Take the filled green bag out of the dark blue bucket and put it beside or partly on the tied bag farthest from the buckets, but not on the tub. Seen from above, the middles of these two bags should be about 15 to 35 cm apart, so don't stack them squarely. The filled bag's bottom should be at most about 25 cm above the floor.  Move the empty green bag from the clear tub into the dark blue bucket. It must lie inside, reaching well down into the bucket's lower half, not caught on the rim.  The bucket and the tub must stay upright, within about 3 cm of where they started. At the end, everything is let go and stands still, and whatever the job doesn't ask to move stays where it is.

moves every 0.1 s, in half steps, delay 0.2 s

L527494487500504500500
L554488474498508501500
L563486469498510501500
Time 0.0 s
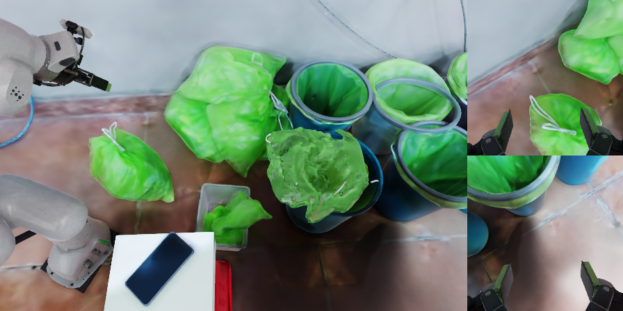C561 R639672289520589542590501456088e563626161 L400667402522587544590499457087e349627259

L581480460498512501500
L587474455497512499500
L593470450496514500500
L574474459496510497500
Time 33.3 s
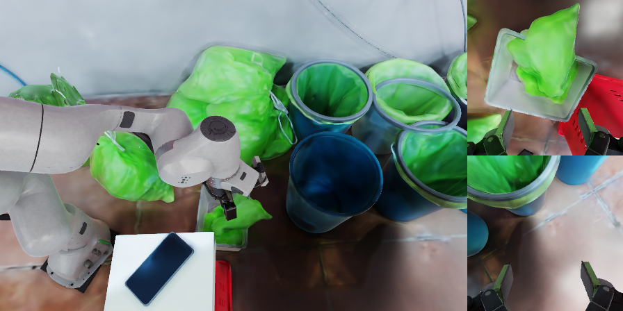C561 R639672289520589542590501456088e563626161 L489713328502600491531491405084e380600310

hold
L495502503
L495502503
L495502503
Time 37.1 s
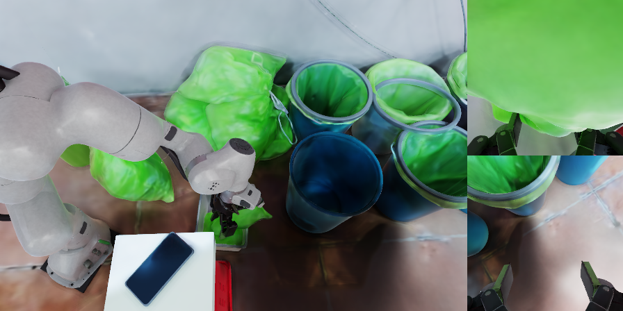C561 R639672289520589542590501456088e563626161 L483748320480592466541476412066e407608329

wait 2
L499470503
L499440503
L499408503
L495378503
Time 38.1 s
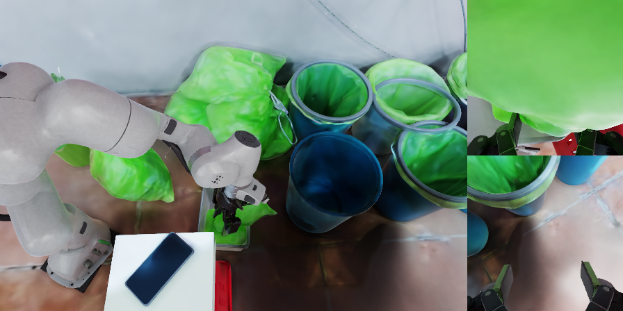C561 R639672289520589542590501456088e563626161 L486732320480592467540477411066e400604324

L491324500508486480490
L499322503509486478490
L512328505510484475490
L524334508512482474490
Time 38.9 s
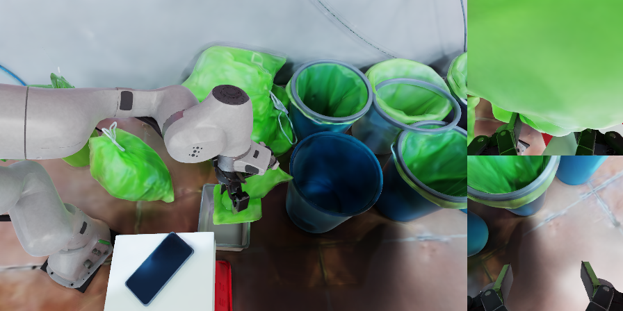C561 R639672289520589542590501456088e563626161 L497689324506598479548479415066e379600310

L535372512508486480490
L528386511510488484490
L512412507508492489490
L503432505508494494490
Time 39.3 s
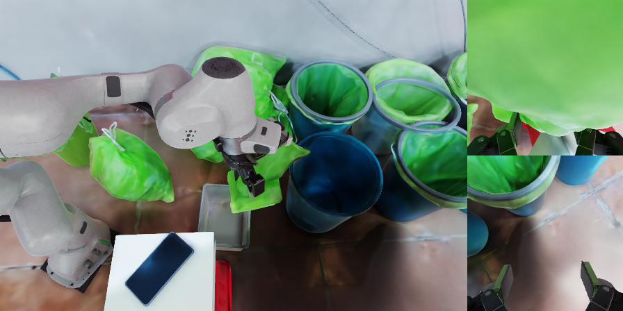C561 R639672289520589542590501456088e563626161 L506672327518597483552475418066e377600308

L490454503508496498490
L483470502507498501490
L478480500505500502490
L477482498505500502490
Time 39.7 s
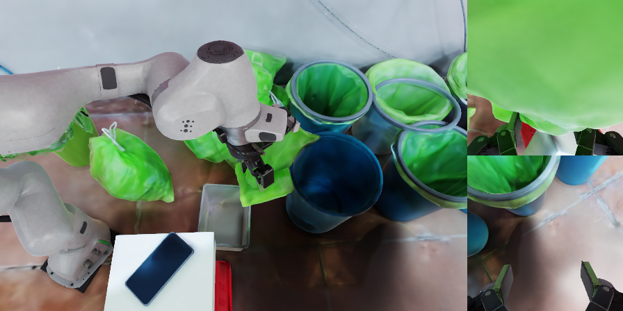C561 R639672289520589542590501456088e563626161 L508667327522596484553475419066e377600308

L477484498505500502490
L477484498505500502490
L477484498
L480486501
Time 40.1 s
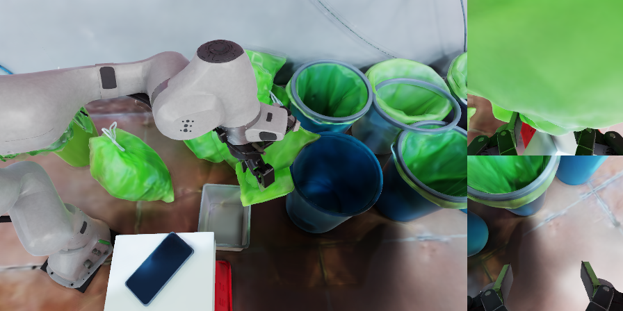C561 R639672289520589542590501456088e563626161 L508666327521596485553475419065e377600308

L487490500
L494498501
L498506501
L501510502
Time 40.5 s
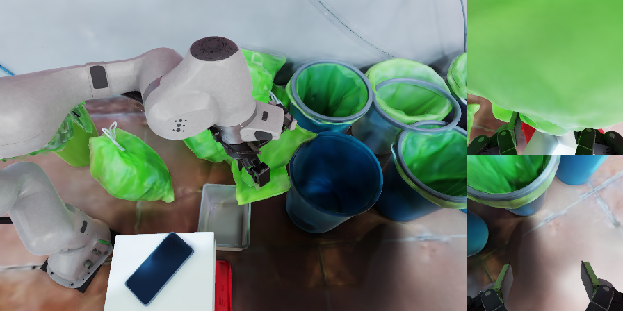C561 R639672289520589542590501456088e563626161 L505663327521597487553477419065e375600306

L501510502
L503506501
L504502500
L507500501
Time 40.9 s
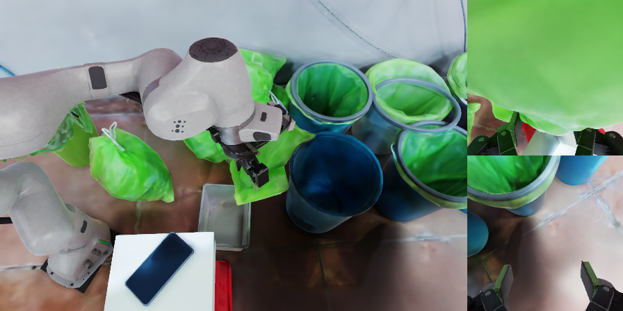C561 R639672289520589542590501456088e563626161 L505665327520597487554478419065e375600305

L507498501
L506498499
L504500500
hold
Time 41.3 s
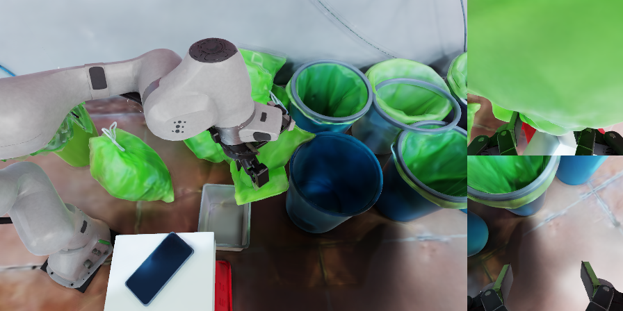C561 R639672289520589542590501456088e563626161 L505665327521597487554477419065e375600305

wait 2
L531500505
L561498510501500497490
L568498511
L587496513
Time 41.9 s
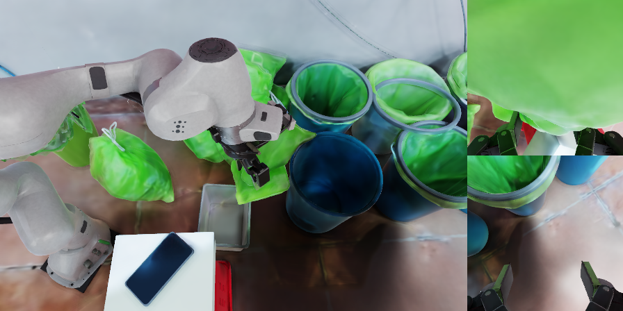C561 R639672289520589542590501456088e563626161 L508665328522597488553477418065e377600307

L597494517500498500490
L608492520
L585492514
L588492515496498497490
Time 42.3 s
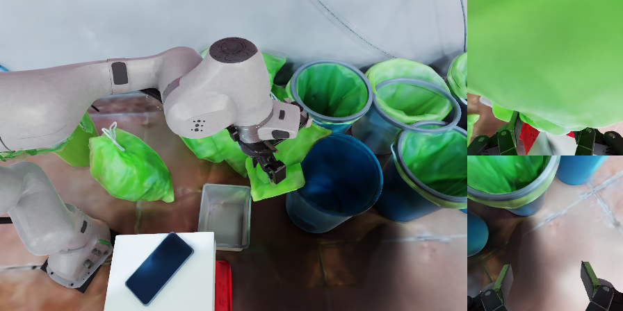C561 R639672289520589542590501456088e563626161 L519665331523597490553478418065e385601313

L590490516
L598488519500496496490
L579488510
L585490509
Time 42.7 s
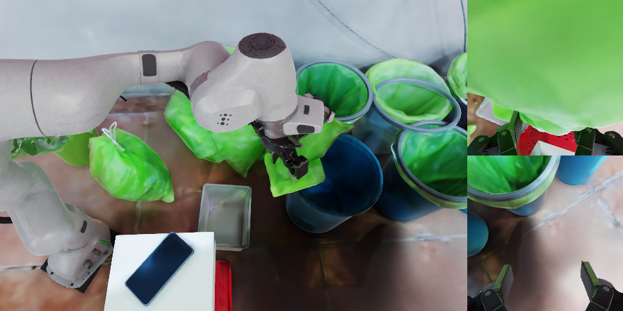C561 R639672289520589542590501456088e563626161 L529664333525596490554478419065e394602319

L592492510499498498490
L603490514
L581492507
L584494508497498499490
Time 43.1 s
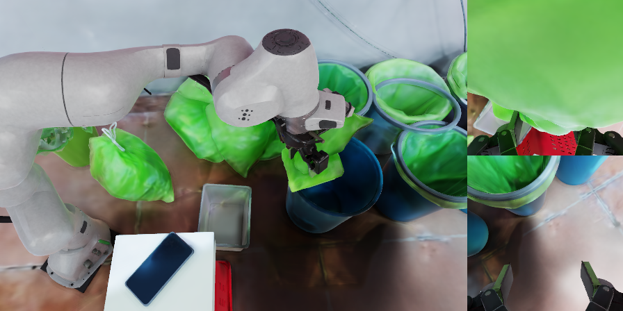C561 R639672289520589542590501456088e563626161 L540663336527596492554478419065e403606325

L587494513
L597490515499496498490
L574492510
L574514510
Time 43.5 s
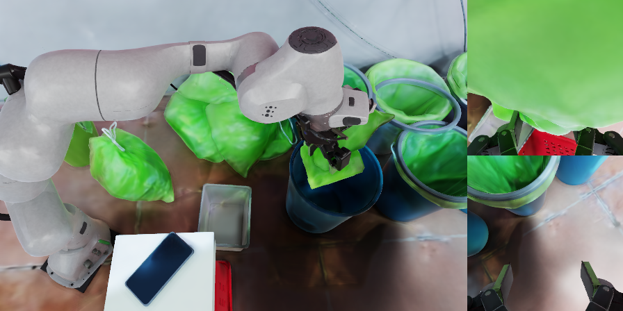C561 R639672289520589542590501456088e563626161 L552663338529595493554477419065e413611330

L571538514
L568546516499496503490
L552566510
L534580506
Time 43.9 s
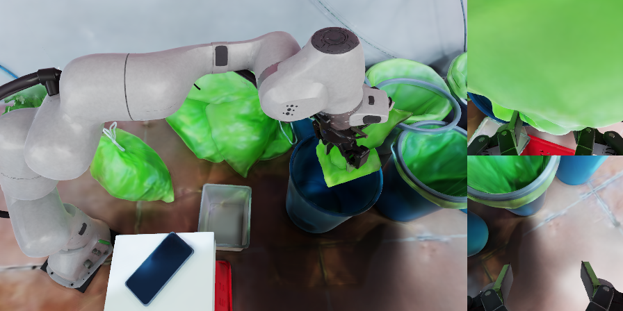C561 R639672289520589542590501456088e563626161 L562666340530595492554476419064e422618333

L519590502
L508564503
L499566503
L495570503
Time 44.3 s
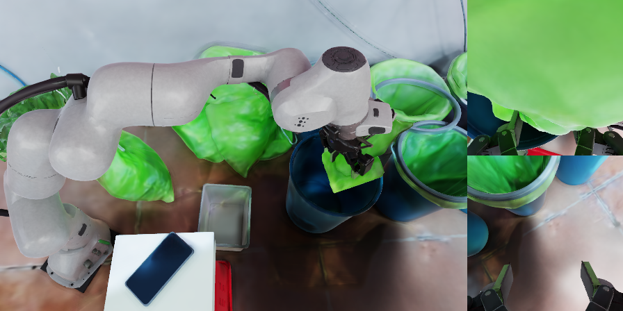C561 R639672289520589542590501456088e563626161 L567679340530595491555475420064e427622334

L493584504
L491568504
L491572504
L492576506
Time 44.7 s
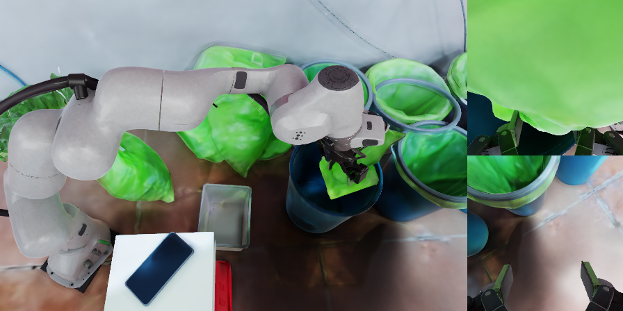C561 R639672289520589542590501456088e563626161 L567691339530595491555476420064e428623335

L495586507
L495568507
L495574507
L496578506
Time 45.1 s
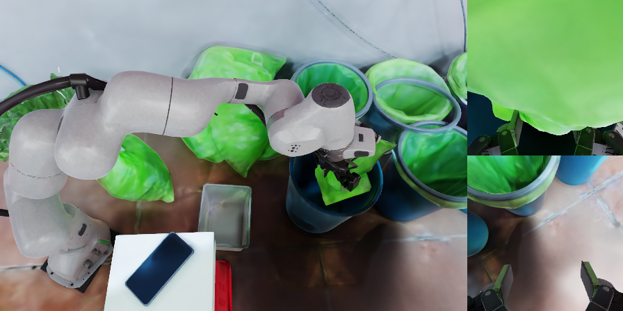C561 R639672289520589542590501456088e563626161 L566701339530595491555476420064e428624336

L496576506
L496586506
L495592504
L497582504
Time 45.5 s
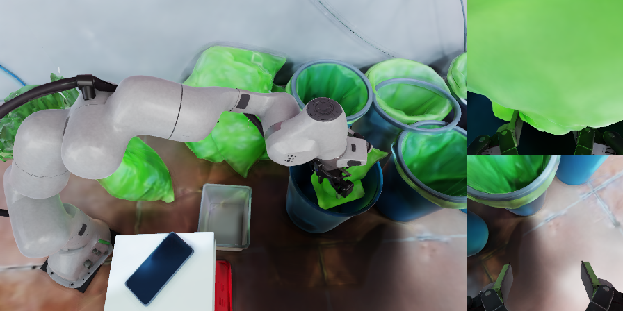C561 R639672289520589542590501456088e563626161 L566712339530595491555476420064e430626337

L497580504
L499572503
L500558504
L500552504
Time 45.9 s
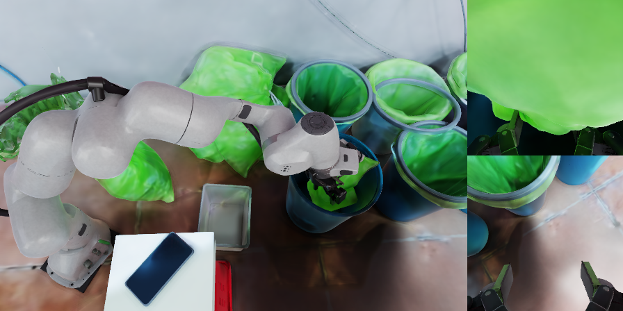C561 R639672289520589542590501456088e563626161 L566724339530595491555475420064e432629338

L500544504
L500538504
L500532504
L500526504
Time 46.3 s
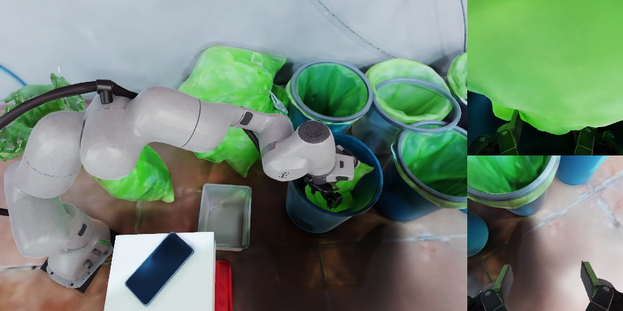C561 R639672289520589542590501456088e563626161 L566732339530595491555475420064e434632339

L498522505
L498522505
L497522504
L497524504
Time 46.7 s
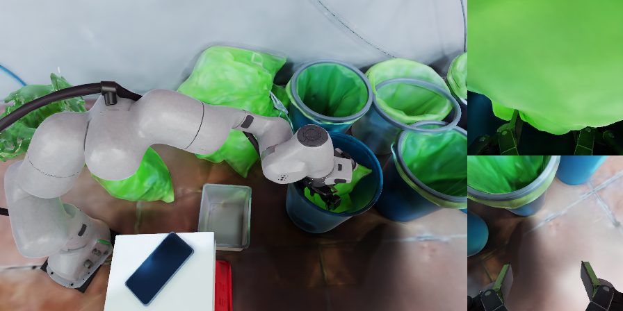C561 R639672289520589542590501456088e563626161 L566734339530595491555475420064e435633339

L499518503
L500512504
L500508504
L498504505
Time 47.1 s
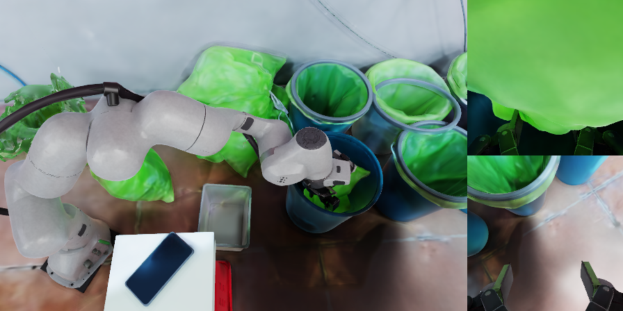C561 R639672289520589542590501456088e563626161 L566737339529595491555475420064e436634339

L498504505
L498504505
L500504504
hold
hold
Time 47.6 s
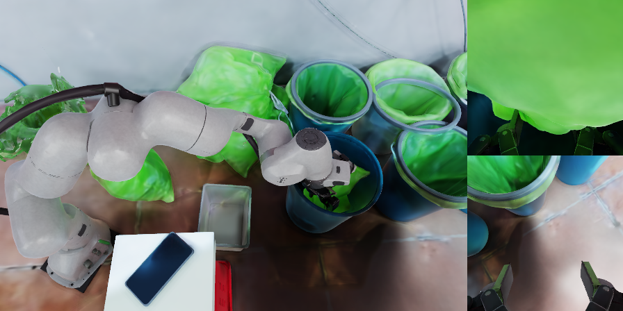C561 R639672289520589542590501456088e563626161 L566737340529595492555476420064e436634339

hold
L498498505501498497524
L497496508501498497524
L496468506502498499524
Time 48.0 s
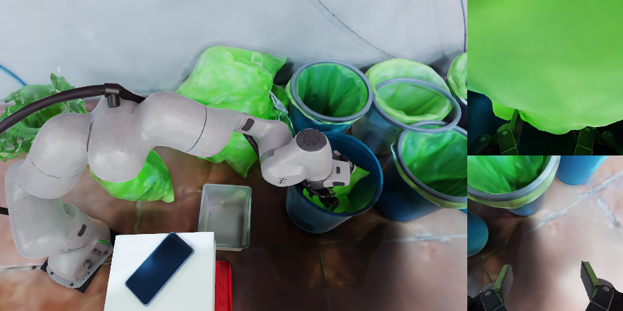C561 R639672289520589542590501456088e563626161 L566737340530595493556476421066e436634339

L493440504502500499518
L492408502502500499506
L489386501
L486366498
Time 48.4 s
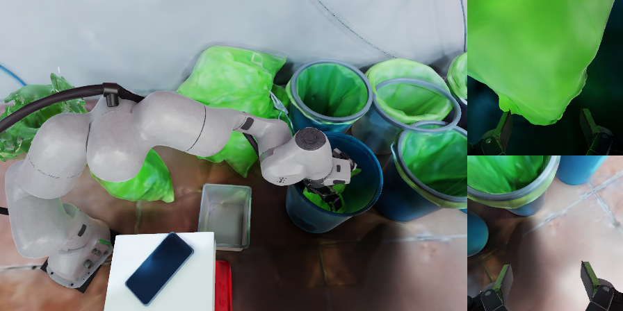C561 R639672289520589542590501456088e563626161 L567733341532595494556476421087e435632338

L484354495
L486348489494500505500
L487348486491500504500
L488350486491500504500
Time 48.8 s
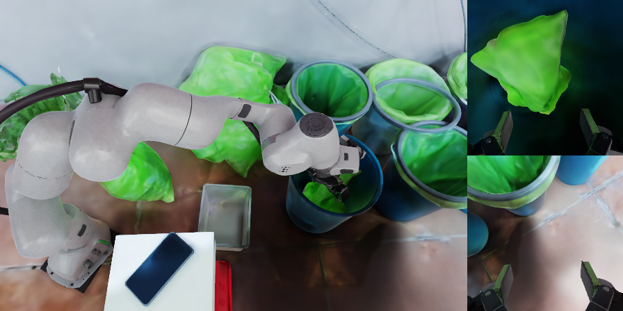C561 R639672289520589542590501456088e563626161 L567711343532595498556479420087e430625335

L488352486490502503500
L483354484490502503500
L480354481488502504500
L465362479488504504500
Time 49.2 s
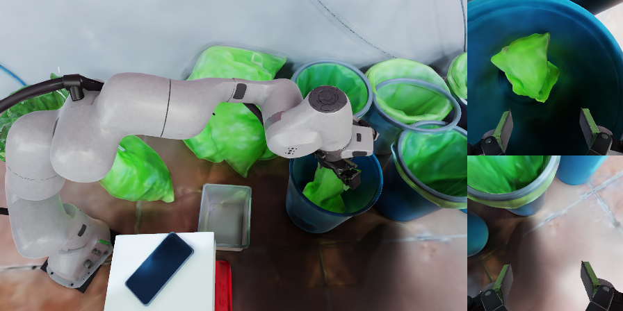C561 R639672289520589542590501456088e563626161 L566689343531595499557480421087e425621333

L454368478490504503500
L447386479489506501500
L443404479489506501500
L448428481490506503500
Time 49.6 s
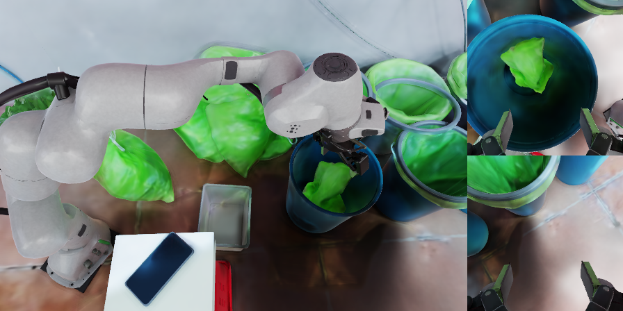C561 R639672289520589542590501456088e563626161 L562672343532595499558480421087e422617331

L455450482490508503500
L468474480490508503500
L476490478490510503500
L480498478490510503500
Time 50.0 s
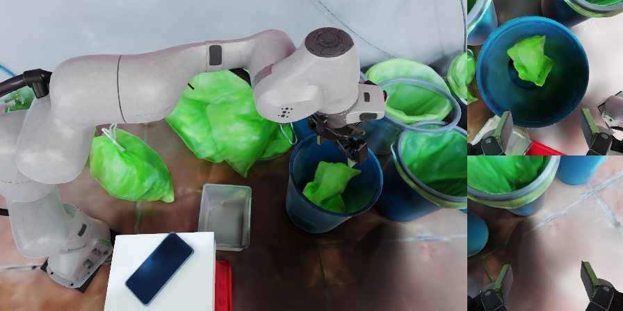C561 R639672289520589542590501456088e563626161 L558662343532595499559479422087e418614330

L480500478490510503500
L481500480490510503500
L481498480490510503500
L484496486493508504500
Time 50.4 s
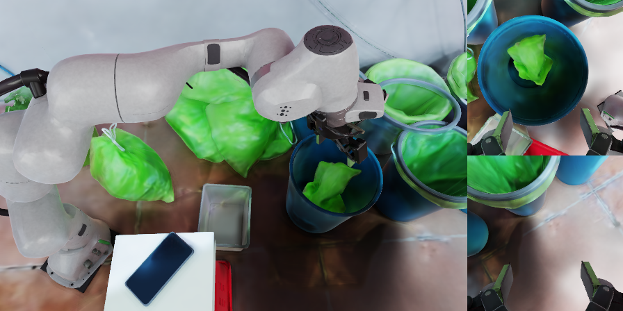C561 R639672289520589542590501456088e563626161 L557662342532595498559478422087e417614330

L487496491496504502500
L493496495
L496498495
hold
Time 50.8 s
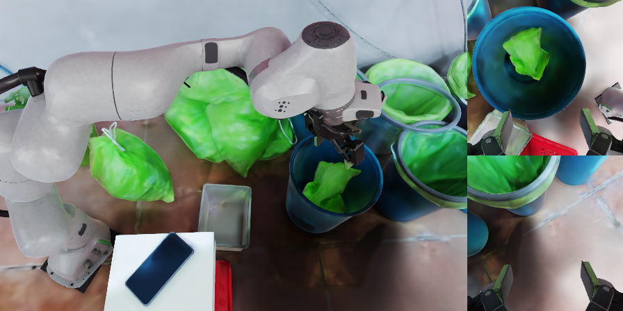C561 R639672289520589542590501456088e563626161 L555662340531595494556477421087e416613330

hold
hold
L504502503
L504500503
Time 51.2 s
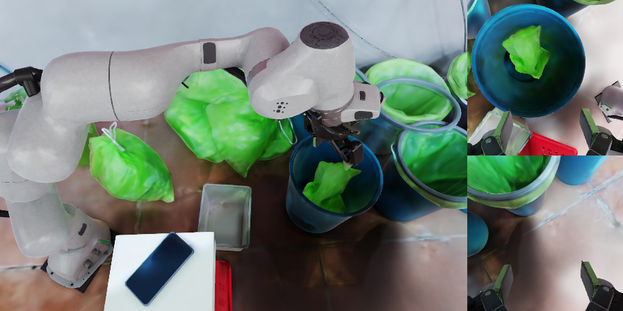C561 R639672289520589542590501456088e563626161 L555662340530595494556477421087e416613330

L504500503
L505500502
L504500500
L504500500
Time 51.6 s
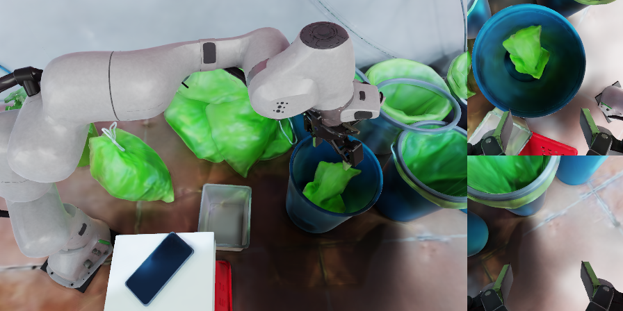C561 R639672289520589542590501456088e563626161 L555662340530595494556477421087e416613330

L504500500
L504500500
L504500500
L504500500
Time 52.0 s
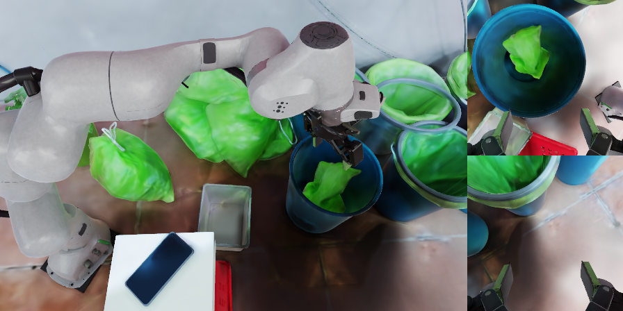C561 R639672289520589542590501456088e563626161 L555662340530595494556477421087e416613330

L504500500
hold
hold
hold
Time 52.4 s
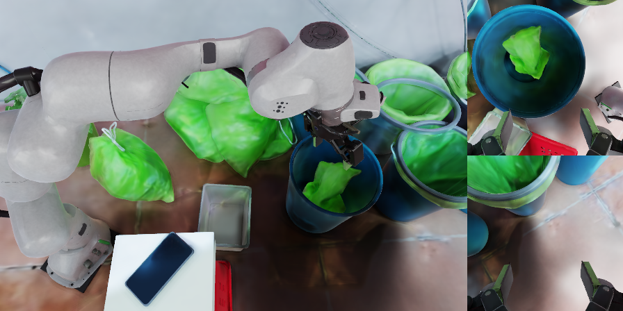C561 R639672289520589542590501456088e563626161 L555662340530595494556477421087e416613330

done
